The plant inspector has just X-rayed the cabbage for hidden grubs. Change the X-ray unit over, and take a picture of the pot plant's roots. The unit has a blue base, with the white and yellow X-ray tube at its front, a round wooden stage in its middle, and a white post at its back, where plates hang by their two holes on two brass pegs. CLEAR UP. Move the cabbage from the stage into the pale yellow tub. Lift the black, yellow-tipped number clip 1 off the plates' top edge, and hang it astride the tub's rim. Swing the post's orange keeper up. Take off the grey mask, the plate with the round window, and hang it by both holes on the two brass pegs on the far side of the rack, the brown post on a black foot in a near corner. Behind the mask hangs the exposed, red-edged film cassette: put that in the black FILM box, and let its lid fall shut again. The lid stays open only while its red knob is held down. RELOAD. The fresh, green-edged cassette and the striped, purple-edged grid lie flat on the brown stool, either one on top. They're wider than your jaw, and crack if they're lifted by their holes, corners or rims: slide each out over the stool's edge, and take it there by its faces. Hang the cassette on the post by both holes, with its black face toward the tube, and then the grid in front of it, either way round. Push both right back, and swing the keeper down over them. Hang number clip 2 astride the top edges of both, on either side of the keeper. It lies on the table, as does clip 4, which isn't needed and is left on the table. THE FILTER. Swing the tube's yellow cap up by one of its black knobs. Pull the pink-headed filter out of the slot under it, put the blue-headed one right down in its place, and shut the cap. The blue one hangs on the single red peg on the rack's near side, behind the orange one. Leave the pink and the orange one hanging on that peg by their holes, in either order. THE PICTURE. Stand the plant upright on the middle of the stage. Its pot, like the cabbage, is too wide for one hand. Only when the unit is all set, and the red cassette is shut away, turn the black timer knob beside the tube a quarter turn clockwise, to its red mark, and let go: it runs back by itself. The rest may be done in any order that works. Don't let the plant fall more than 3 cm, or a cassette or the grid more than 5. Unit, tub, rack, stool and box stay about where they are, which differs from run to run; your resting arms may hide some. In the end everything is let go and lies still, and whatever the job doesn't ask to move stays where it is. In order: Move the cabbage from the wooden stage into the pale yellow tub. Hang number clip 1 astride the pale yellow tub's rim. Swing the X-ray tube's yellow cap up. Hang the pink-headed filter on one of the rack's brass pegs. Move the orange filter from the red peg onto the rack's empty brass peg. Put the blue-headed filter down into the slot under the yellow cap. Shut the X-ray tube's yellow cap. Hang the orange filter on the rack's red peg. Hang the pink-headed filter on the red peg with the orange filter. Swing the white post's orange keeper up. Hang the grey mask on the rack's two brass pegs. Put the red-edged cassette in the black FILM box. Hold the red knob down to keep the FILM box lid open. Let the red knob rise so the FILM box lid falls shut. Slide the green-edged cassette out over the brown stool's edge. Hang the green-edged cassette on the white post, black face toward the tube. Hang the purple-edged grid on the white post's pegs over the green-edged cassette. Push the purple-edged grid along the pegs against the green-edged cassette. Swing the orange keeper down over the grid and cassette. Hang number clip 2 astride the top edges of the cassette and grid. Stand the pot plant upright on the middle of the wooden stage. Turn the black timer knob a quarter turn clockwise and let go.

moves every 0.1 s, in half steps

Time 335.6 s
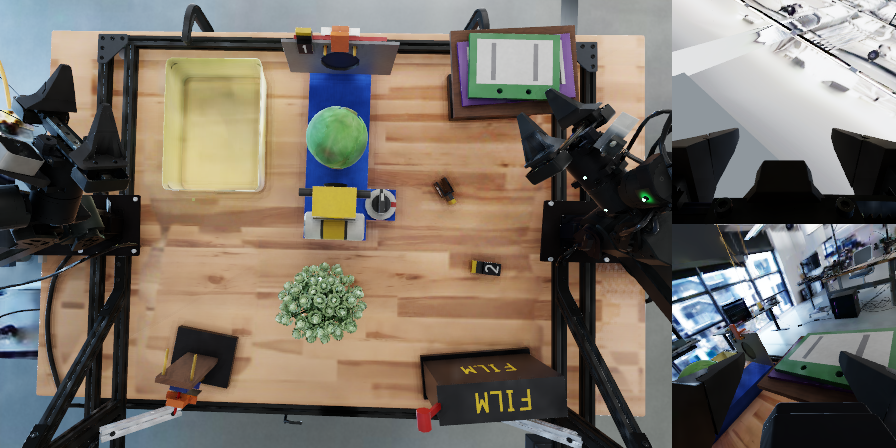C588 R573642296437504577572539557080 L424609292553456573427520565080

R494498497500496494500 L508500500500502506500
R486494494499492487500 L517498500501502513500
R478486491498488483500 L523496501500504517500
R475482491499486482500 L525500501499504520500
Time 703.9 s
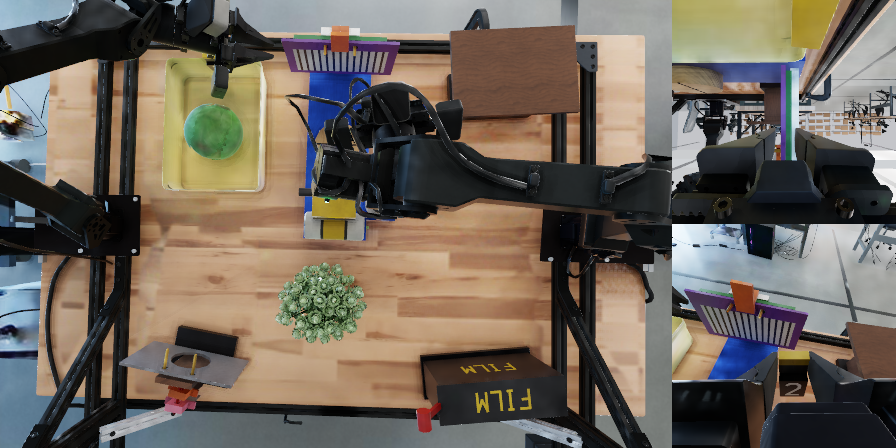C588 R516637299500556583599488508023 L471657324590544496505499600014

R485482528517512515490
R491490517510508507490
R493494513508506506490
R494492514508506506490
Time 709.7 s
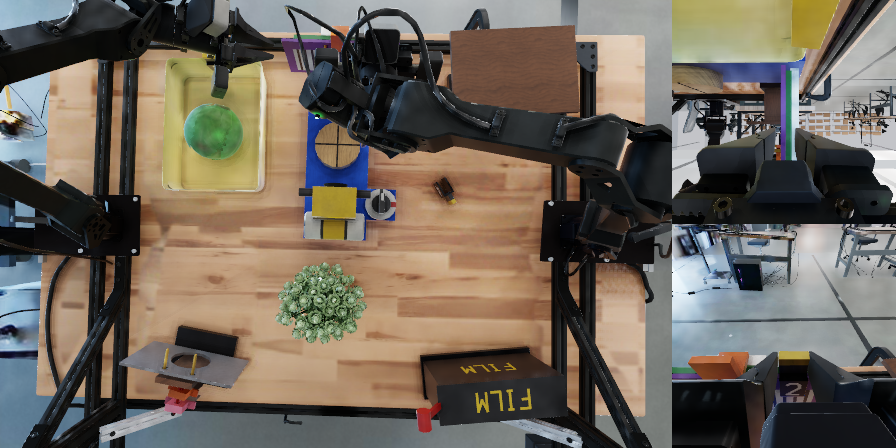C588 R513642324504543590600500495023 L471657324590544496505499600014

hold
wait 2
R501500501501500499514 L496500490500502506505
R501500501501500499514 L495500474498504510505
R500500500500500500512 L495496472497504511500
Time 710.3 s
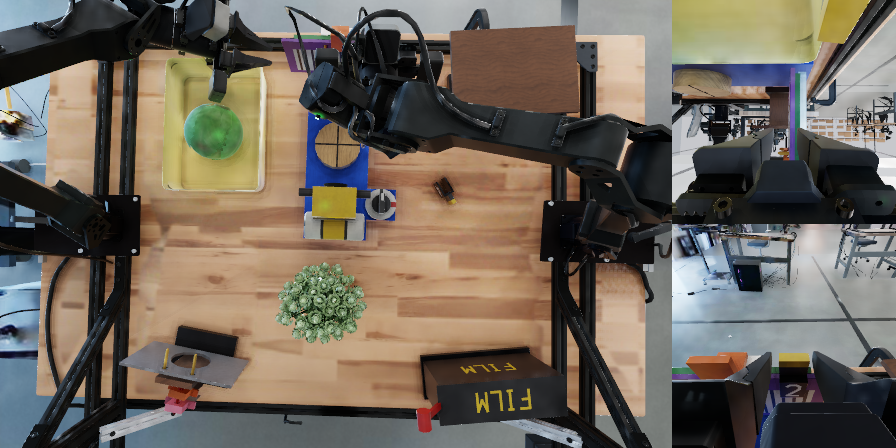C588 R513642324504542591600500495035 L470657321588547494507500600018

L496498482497502508500
R500494494 L501500480500502506506
R500490489 L503502475501502504506
R499488484 L504502469500502506500
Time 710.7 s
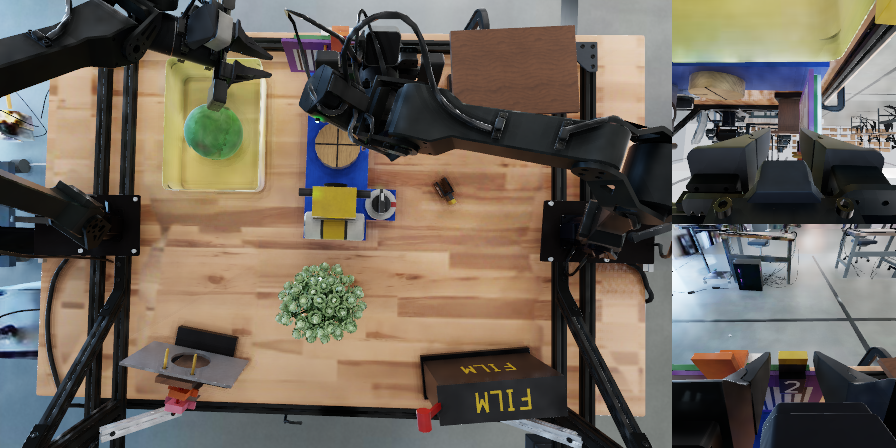C588 R513641323504542591600500495036 L470657316586551492508501600024

R498488486 L502502470497502506500
R498488486 L502502470497502506500
R499488484 L504504469500502506500
R499488484 L504504469500502506500
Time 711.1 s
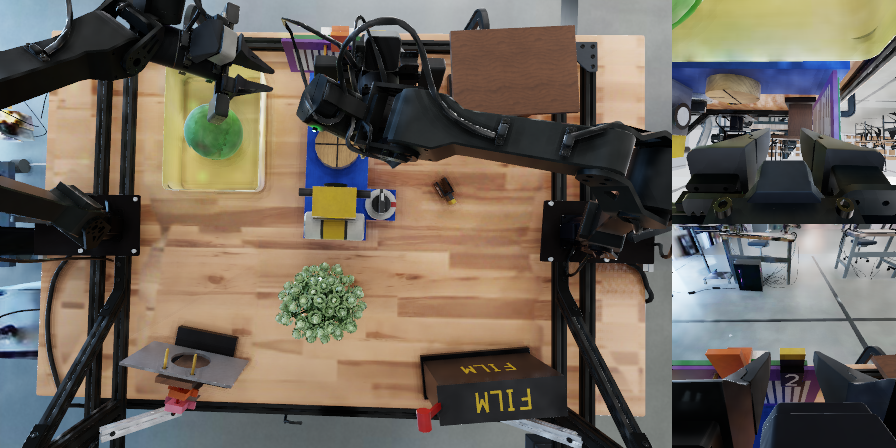C588 R513639320504542591600500495036 L471657310583554491510502599024

R499490487 L505502476498502504500
R497488489501500499500 L502504476498502504500
R493488487504498496500 L502506473500502506500
R492488486504496496500 L502506470
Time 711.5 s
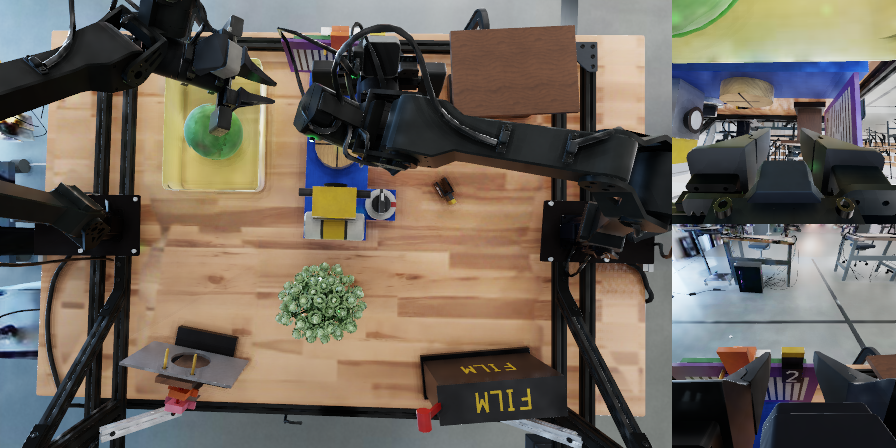C588 R512637317504541591600499496036 L472658305582557489512502599024

R489488486504496496500 L504504472501502504500
R492488486504496496500 L502504473
R492486486504496496500 L504504472501502504500
R492490486503496494500 L504506469500502506500
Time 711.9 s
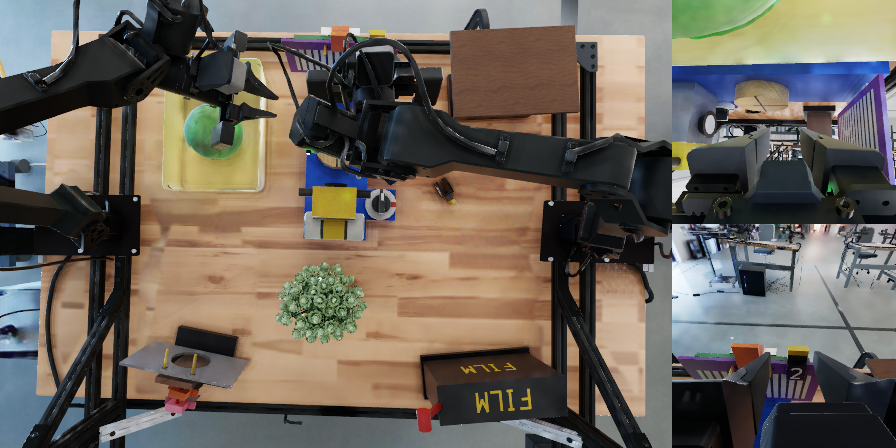C588 R510634315503538592600496499036 L472659299580559489513502599024

R492488488504496496500 L502506476
R490490490506496494500 L501506475500500503507
R490492490506496494500 L499506473500500503507
R489490488506496494500 L502506470501500504505
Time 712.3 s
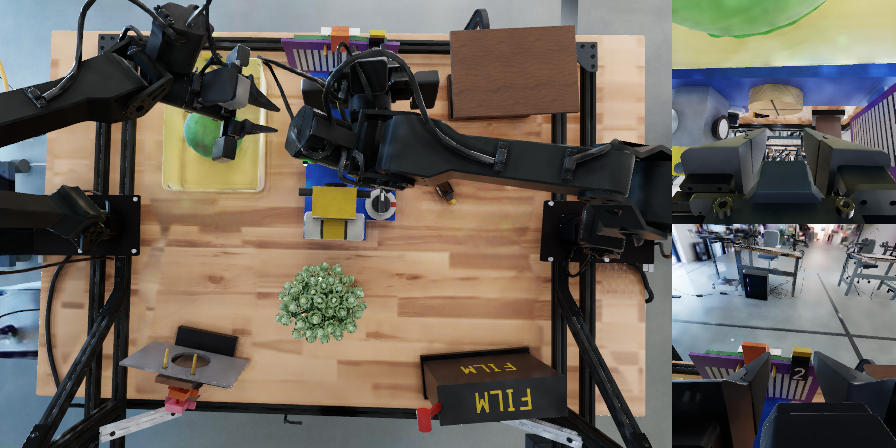C588 R509632313501535594600492501036 L472660294578561488513502599030

R489492488507496493500 L501506472501500504500
R489492488507496493500 L501508472
R490492490507496493500 L502508470501502504500
R489492488507496493500 L502508470
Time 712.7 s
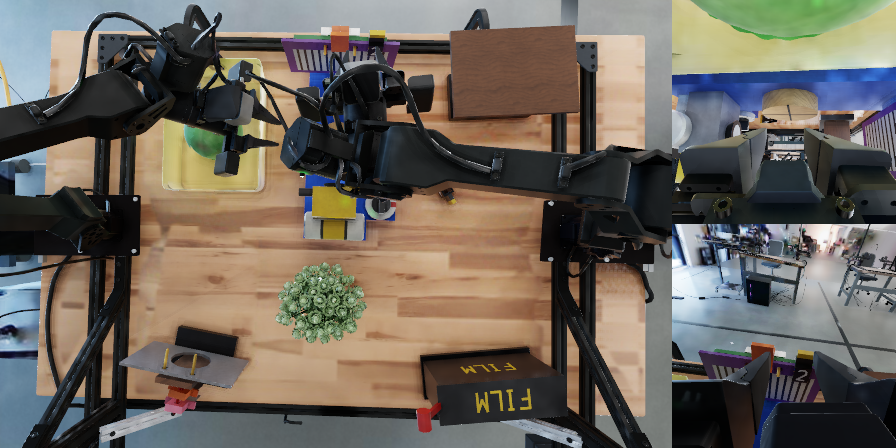C588 R507631311500530595599487504036 L473661288576563488514501599031

R490492490506496494500 L502504476
R490494490504496493500 L499506476500500503500
R492494488506496492500 L498508474
R492492486507496493500 L499510470503500503500
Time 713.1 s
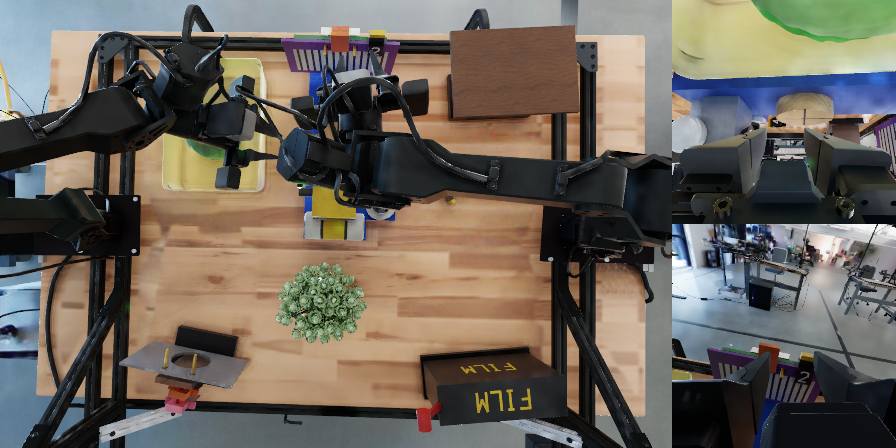C588 R505629308498526597598483506036 L473663283575565488515501599031

R491492484507496493500 L501508472
R491492484506496492500 L501506472
R492490486506496494500 L498508472501500501500
R489492486506496494500 L499508470503500503500
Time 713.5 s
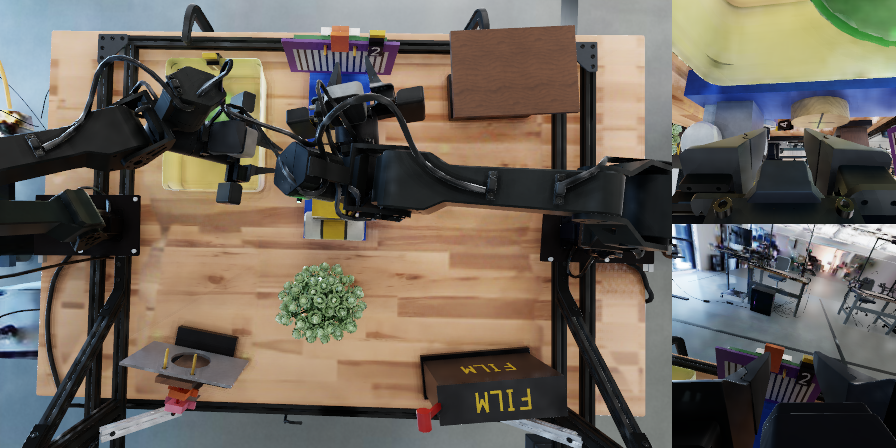C588 R503627305497522598597478508036 L473664277575566489515499599031

R492494488506496494500 L499506476
R493494484504496493500 L499506476501500501507
R495494480506496492500 L498508474501500501507
R493490479506496494500 L498510472501500501505
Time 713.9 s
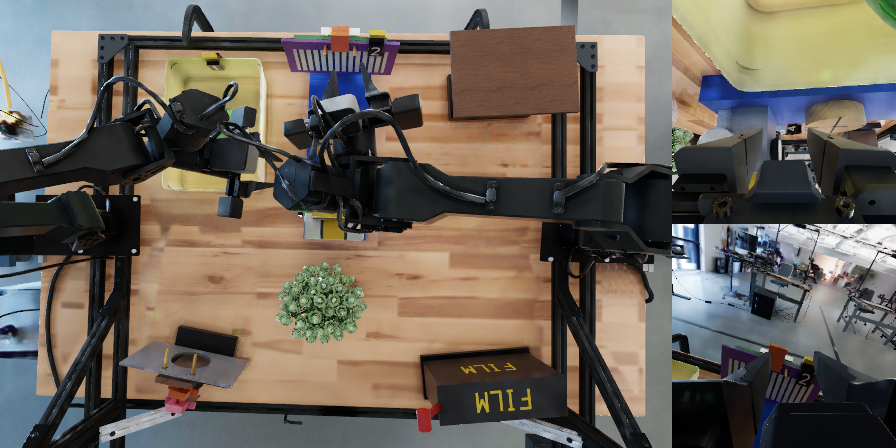C588 R502626302495518598596473510036 L472666272574567490515498599037

R493492479506496494500 L498510472
R493490479506494492500 L499508473501500499500
R493492479506494492500 L498508472503498500500
R493492479506496492500 L498508472
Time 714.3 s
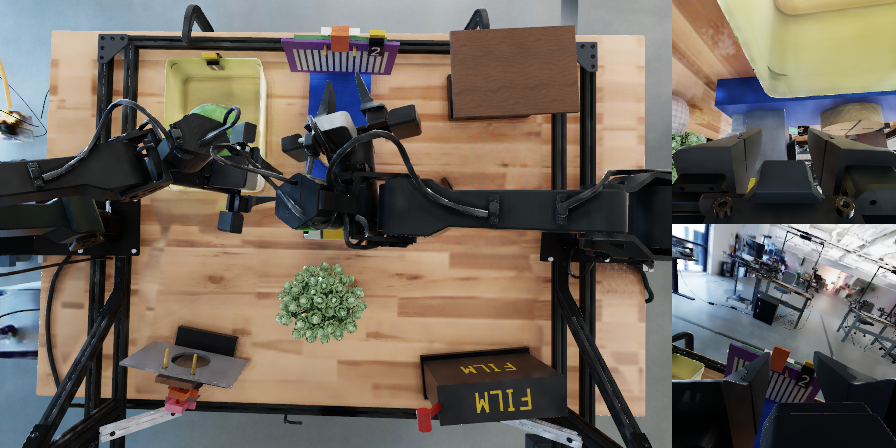C588 R500624298492514599594467512036 L472667266574567491515496599037

R495494483504496496500 L498506477
R498494480504494496500 L498506477501500499500
R499498476503492494500 L498506474503500497500
R501496475502492496500 L498510472
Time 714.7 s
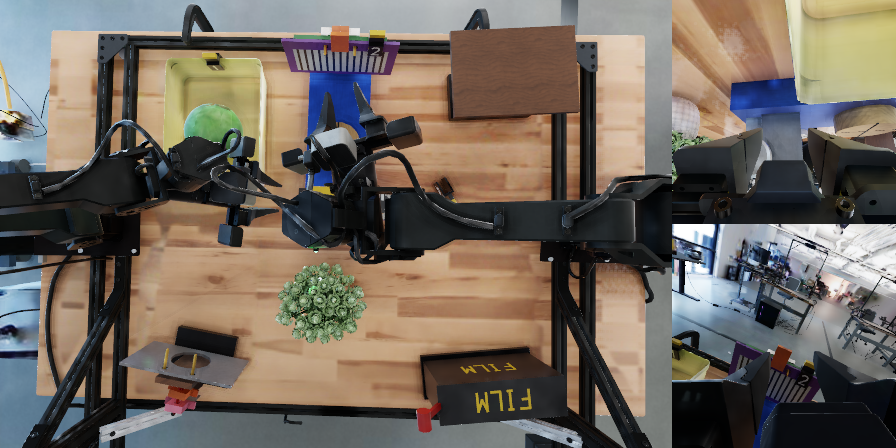C588 R500623294488512599592464516036 L472669261574566492515495599037

R501496475502492496500 L498508472501498499500
R499496476502490496500 L496508473502498496500
R499496476502490496500 L496508473
R498498474502490496500 L498508472501498499500
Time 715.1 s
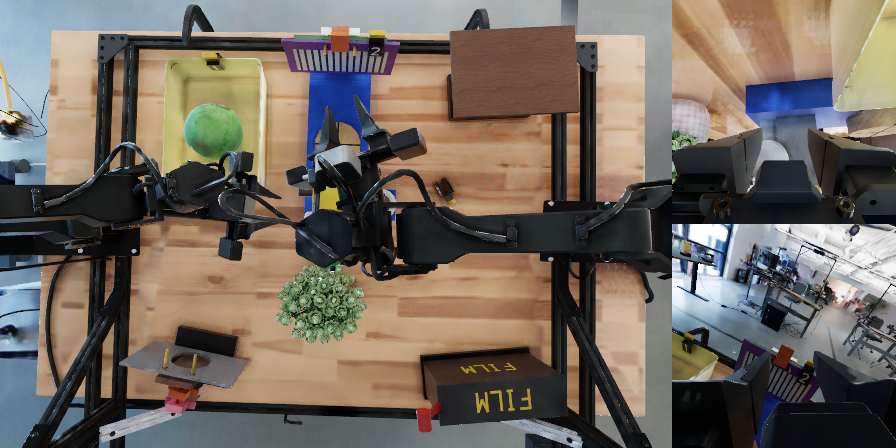C588 R500623289482511598590462521036 L471670256576565494514493599037

R499498479503492497500 L499506476501498499500
R500500483501492499506 L496506476502498496508
R500502486497490500506 L496504476500496494508
R502502484497490503500 L498504469500498494506
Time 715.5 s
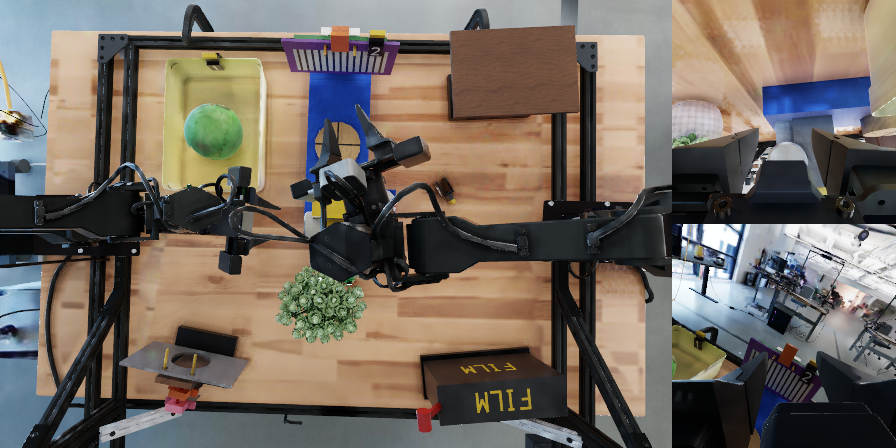C588 R500623286476511597588461526041 L471671250578563495512492599045

R502504484499490501500 L498504472500498494500
R502504484499490501500 L498504472499498493500
R502502484497488500500 L498506472500496494500
R503504486497488500500 L498506472500496494500
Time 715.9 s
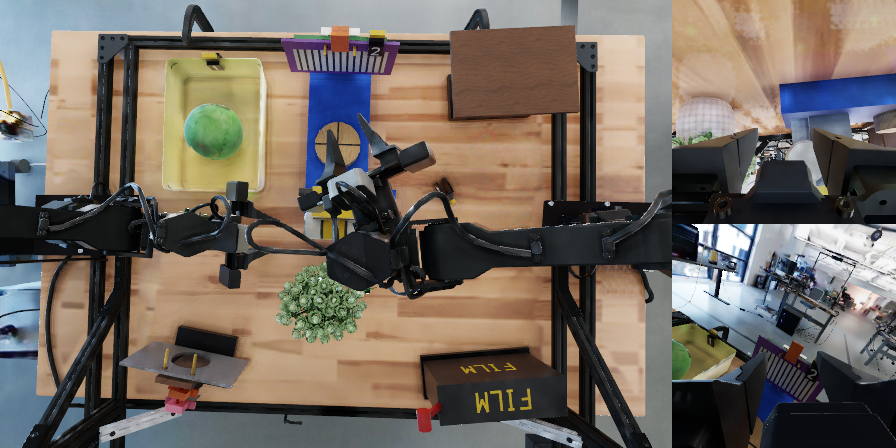C588 R501623283469513594586462533041 L470672245580559497510491599046

R502504487499492501500 L498504477
R502504490499492501500 L498504477499498496500
R502504490497490503500 L498504474497498494500
R500506489497490503500 L498502472497498491500
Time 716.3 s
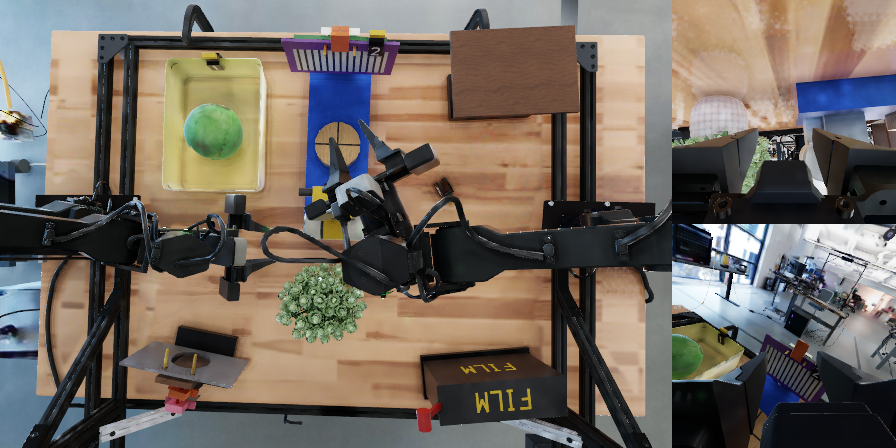C588 R501624280463514592585464539041 L470672239583556497509492599046

R502504487497490503500 L498502472497498491500
R503504489497490503500 L499502470496498493500
R502504487497490503500 L499502470496498493500
R502506487497490503500 L498502472497496494500
